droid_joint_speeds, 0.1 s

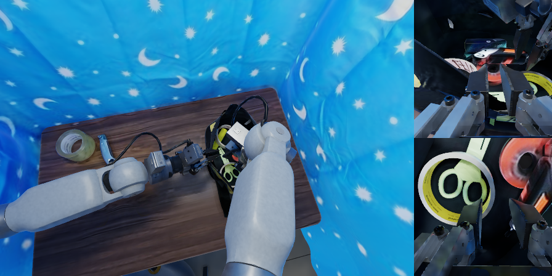R joints -117 -74 25 57 98 -20 -60, 617 -383 66, 6 0 -100, 78 -62 5, 30. L joints 152 84 -109 -69 -90 12 1, 635 -289 126, 41 -82 -41, -89 -45 -1, 16. Camera 454 -267 758, 34 3 -94, 9 -100 0

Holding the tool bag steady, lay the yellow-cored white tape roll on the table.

[-0.17, 0.03, 0.05, 0.00, 0.05, 0.04, 0.15, 0.71, 0.00, 0.00, 0.00, 0.00, 0.00, 0.00, 0.00, 0.84]
